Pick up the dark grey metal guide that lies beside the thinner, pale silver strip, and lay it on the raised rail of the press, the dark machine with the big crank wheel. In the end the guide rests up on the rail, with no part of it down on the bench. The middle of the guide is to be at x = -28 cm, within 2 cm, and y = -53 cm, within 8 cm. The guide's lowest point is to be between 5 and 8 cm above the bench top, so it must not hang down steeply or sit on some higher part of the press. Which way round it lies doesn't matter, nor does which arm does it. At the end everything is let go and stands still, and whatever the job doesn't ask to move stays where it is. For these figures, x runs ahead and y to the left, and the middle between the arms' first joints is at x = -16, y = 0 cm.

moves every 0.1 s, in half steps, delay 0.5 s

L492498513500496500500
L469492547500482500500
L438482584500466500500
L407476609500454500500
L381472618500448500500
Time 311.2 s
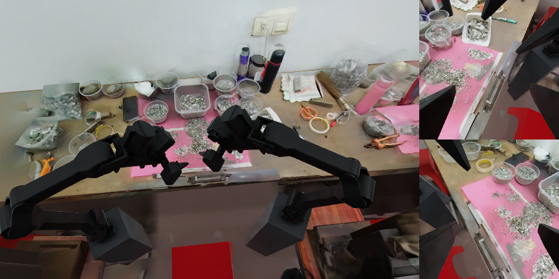C558 R496659345432565533544500590087 L476659336564566539553500415087

L369472610500446500500
L367474589500450500500
L390480562500460500500
L429488537500476500500
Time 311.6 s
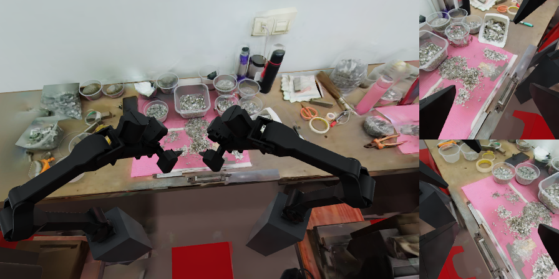C558 R496659345432565533544500590087 L470658345559566547562500422086

L471496514500490500500
L495500503
hold
hold
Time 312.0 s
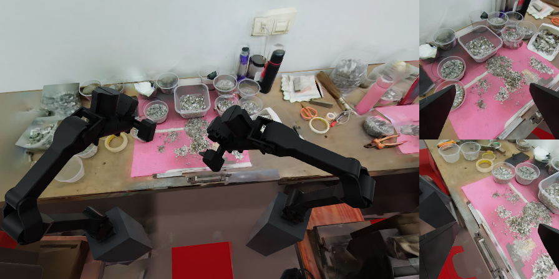C558 R496659345432565533544500590087 L442652368536566566588500453086

hold
R498504501501500497500
R489514502499498491500
R482530505498494482500
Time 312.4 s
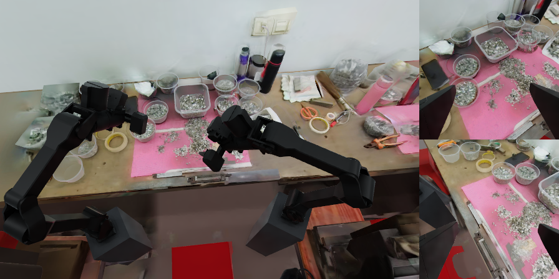C558 R496659345432565533544500590087 L436651371531566569591500460086

R473548506496490472500
R467564508495488463500
R464576507496486457500
R464588504495484453500
R465598501493480449500
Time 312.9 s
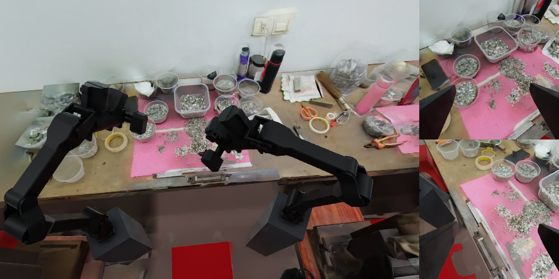C558 R494661346435568533544499590087 L436651371531566569591500460086

R470606498491478446500
R478610495490476444500
R486612490488476446500
R492608488488476448500
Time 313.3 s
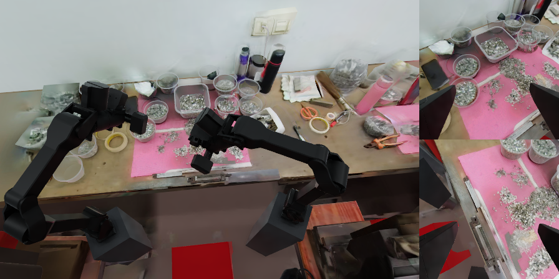C558 R488674347452584525534492594087 L436651371531566569591500460086

R498600487490476452500
R503592486489478457500
R506580487489480462500
R510564489491484468500
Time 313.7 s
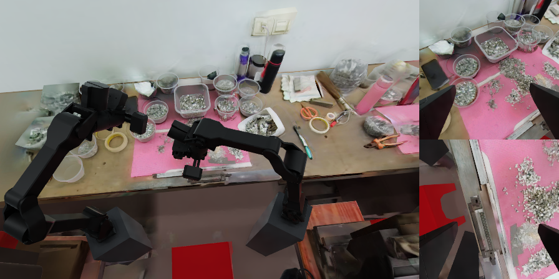C558 R483696346484598513515489598087 L436651372531566569591500460086

R509546492495488477500
R506528494497492488500
R501510497497496495500
R500500500
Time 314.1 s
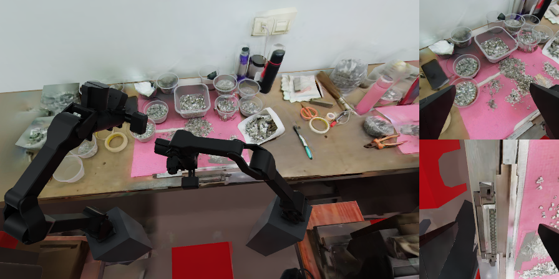C558 R483716343515599505496496600087 L436651372531566569591500460086

hold
hold
hold
hold
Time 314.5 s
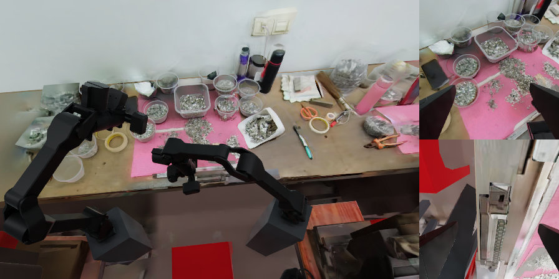C558 R485725342528596502489501599087 L436651372531566569591500460086

R502502499501502502469
R504504495501500502469
R506506494500500500483
R506506494502500499505
R507504496
R505504497
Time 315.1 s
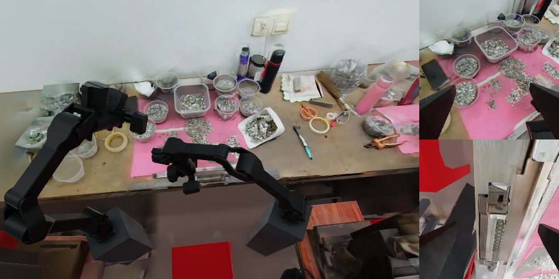C558 R485724342529596502488501599080 L436651372531566569591500460086

R504504495
R503506498
R500506500
R500506500
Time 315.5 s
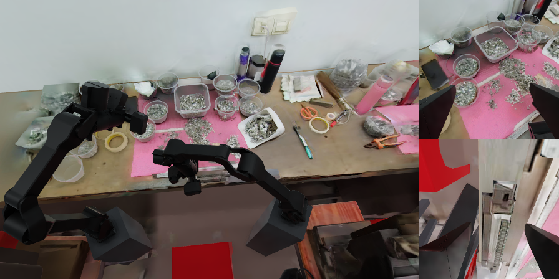C558 R486725341528596503488501599057 L436651372531566569591500460086

R501508502
R501510502
R502508499
R502508499
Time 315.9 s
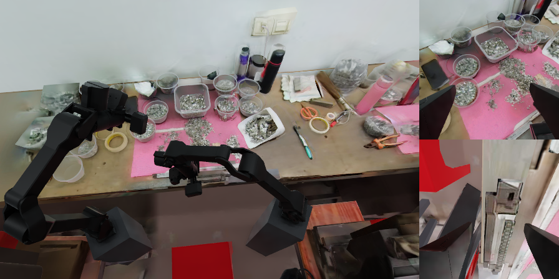C558 R487726340528596503488501599056 L436651372531566569591500460086

R500508500
R500500500
R500500500
hold
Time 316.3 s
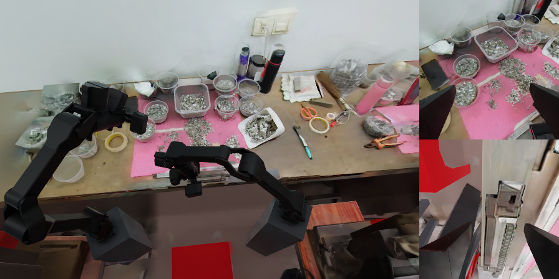C558 R487728340528596503488501599056 L436651372531566569591500460086

hold
R500500500500500500494
R501498502500500500494
R499498498500500500481
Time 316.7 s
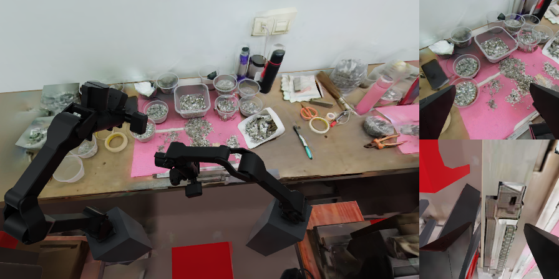C558 R487728340528596503488500599056 L436651372531566569591500460086

R500498500500500500487
R500498500500500500460
R500498500500500500468
R500498500501500502472
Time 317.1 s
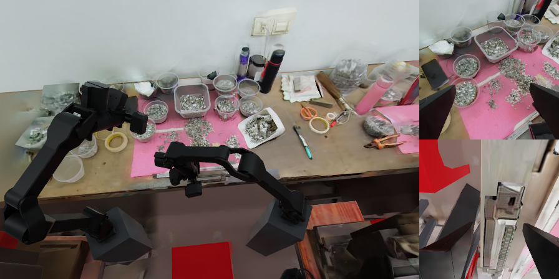C558 R487728341528596503488500599050 L436651372531566569591500460086

R500500500500500500472
R500498500500500500472
hold
hold
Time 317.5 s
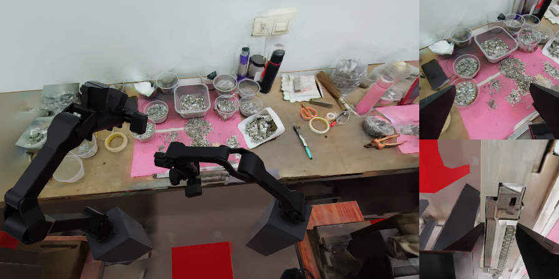C558 R486728340528596503488500599029 L436651372531566569591500460086

hold
R500490500
R500480500499502498490
R509464485497494499490
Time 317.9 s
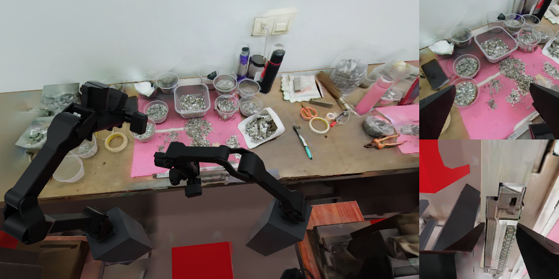C558 R486728340528596503488500599028 L436651372531566569591500460086

R519454471498488501490
R539446446500484500490
R551440428500484500490
R553444427500484500490
R547452436500486500490
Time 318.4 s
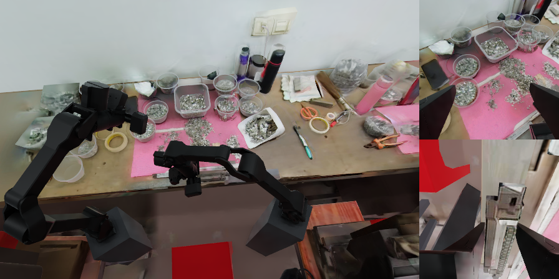C558 R486726340528596503488500599028 L436651372531566569591500460086

R525472465500492500490
R510490489
R503500501
hold
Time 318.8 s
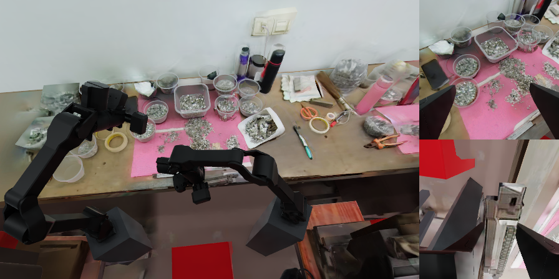C558 R494714329527596505478501597028 L436651372531566569591500460086

hold
hold
hold
R499500496
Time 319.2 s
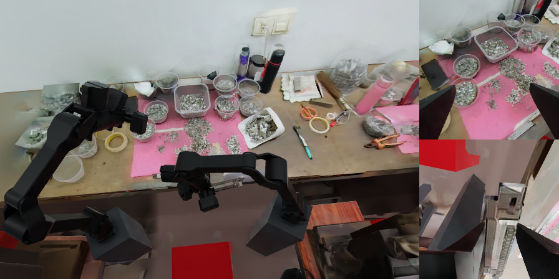C558 R499709323527596506473501596028 L436651372531566569591500460086

R499500484
R501498466
R507496448501502502490
R510496431
R518496419501502502490
R525496407501504502490
R535496400
R548496394503504501490
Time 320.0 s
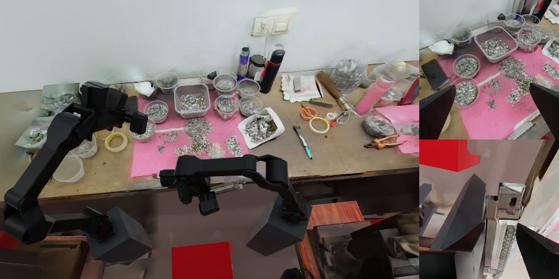C558 R499709320527596507473501596028 L436651372531566569591500460086

R561496393503504501490
R573496392503506501490
R585496399503506498490
R594498407503506498490
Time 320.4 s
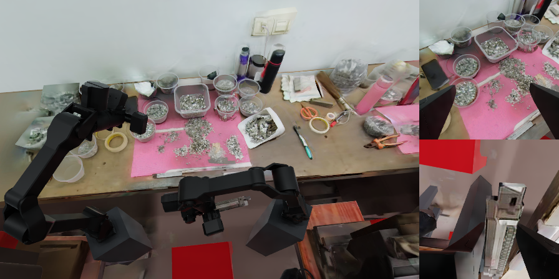C558 R503708302526596508475499597028 L436651372531566569591500460086

R605498417506506498490
R614500430506506498490
R621502444508504497490
R622502460508506497490
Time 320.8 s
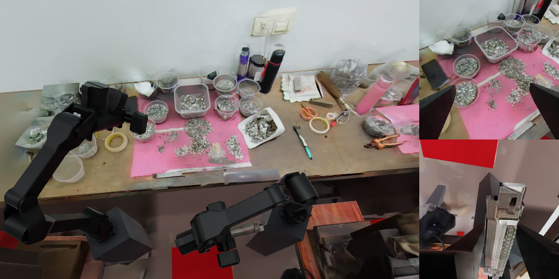C558 R516706280526596510477496597028 L436651372531566569591500460086

R622502475511506498490
R619504489511506498490
R613506505512504500490
R608504515512504500490
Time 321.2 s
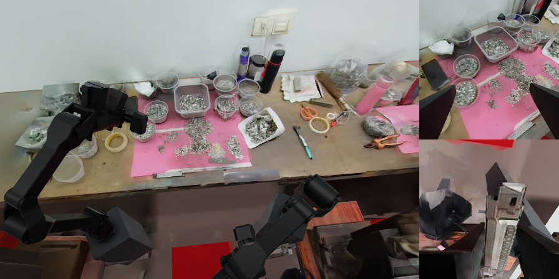C558 R534706266527595513480492598028 L436651372531566569591500460086

R597506525512504500490
R587506531510504501490
R576506536511504502490
R567506540511502502490
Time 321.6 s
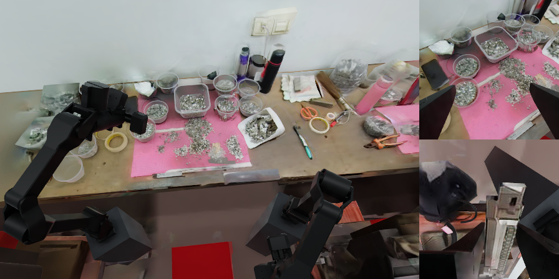C558 R562706260528594520484484597028 L436651372531566569591500460086

R555508540511502502490
R545508540509502503490
R536506534507502503490
R528504527507502503490
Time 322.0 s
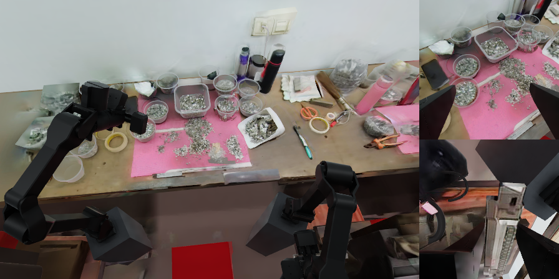C558 R581707265528592527486476596028 L436651372531566569591500460086

R519502518
R510502512503500501490
R503502505
hold
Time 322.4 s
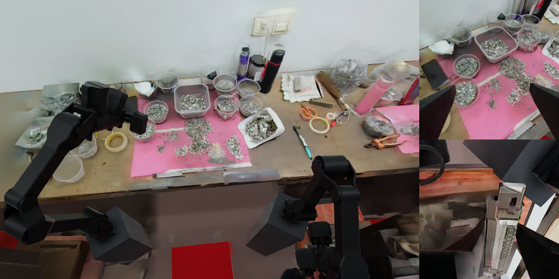C558 R591709273525591533488469594028 L436651372531566569591500460086

hold
hold
hold
R503502501
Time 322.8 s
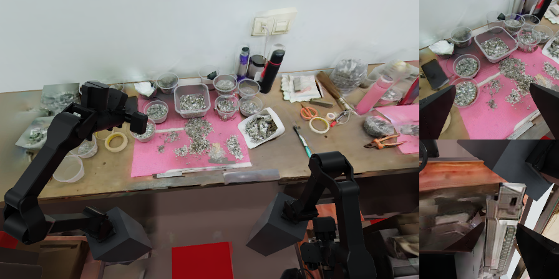C558 R594709277524590535489466594028 L436651372531566569591500460086

R506504501
R508504502
R508506502502502499490
R508506502
R508506502
R508506502
R506504501
R503504501
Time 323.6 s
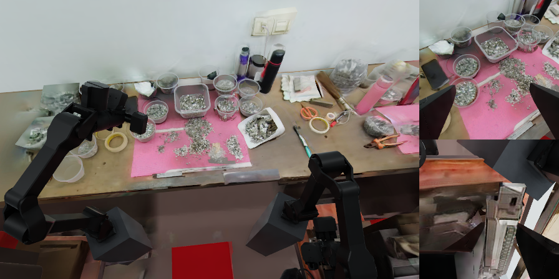C558 R596710277524590535489466593028 L436651372531566569591500460086

R500506500
R500510500
R500510500
R500508500
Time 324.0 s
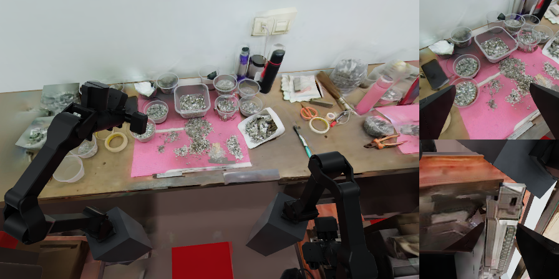C558 R597711277525590536489466593028 L436651372531566569591500460086

R501508502
R502510499
R500500500
R500500500
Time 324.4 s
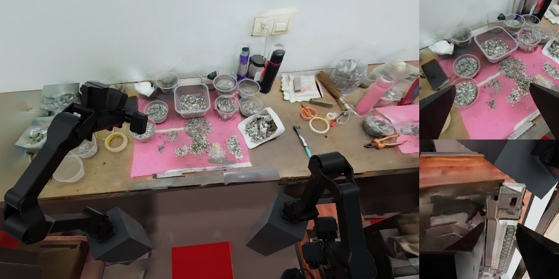C558 R597712277525590536489466593028 L436651372531566569591500460086

hold
hold
hold
hold
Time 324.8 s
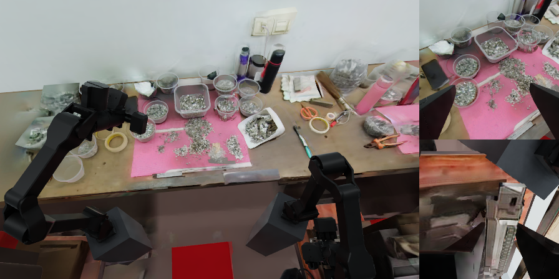C558 R597713277526590535489466594028 L436651372531566569591500460086

R500500500500500500514
R500500500499500498511
R500500500500500500526
R500500500500500500513
R498488497500500500508
R493476497
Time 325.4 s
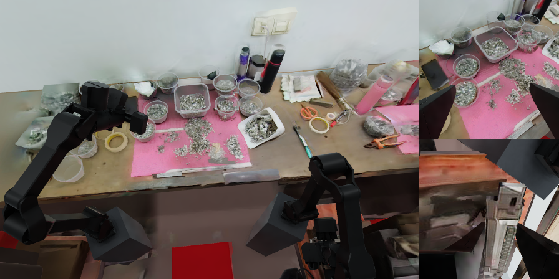C558 R597713277526590536489466593028 L436651372531566569591500460086

R474452486493498504500
R454434477486496507500
R447436475482496509500
R450450478482498509500
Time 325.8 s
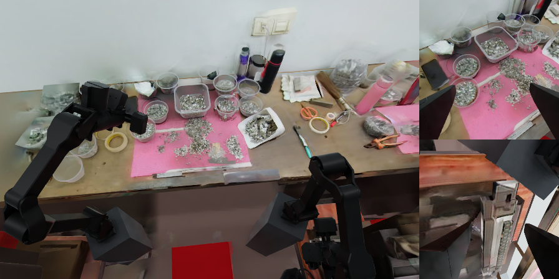C558 R597713277526590536489466593055 L436651372531566569591500460086

R471474488489498505500
R488492496
hold
hold
